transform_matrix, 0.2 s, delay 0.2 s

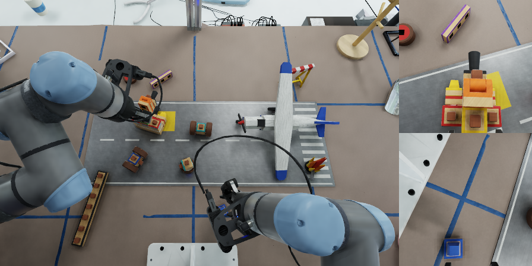R 231 -100 99, 9 23 -97, 92 34 17, 48. L 486 161 135, 24 -9 -97, -31 -95 2, 49. Camera 226 -18 691, 35 -1 -94, -1 -100 1
right matrix: -0.373 0.924 0.089 0.231 0.909 0.344 0.233 -0.100 0.185 0.168 -0.968 0.099; gripper: 0.048
left matrix: 0.922 -0.306 0.239 0.486 -0.292 -0.952 -0.093 0.161 0.256 0.016 -0.967 0.135; gripper: 0.049

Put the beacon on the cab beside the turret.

right matrix: -0.360 0.933 0.005 0.220 0.933 0.360 -0.008 -0.106 -0.010 0.002 -1.000 0.072
left gripper: 0.048
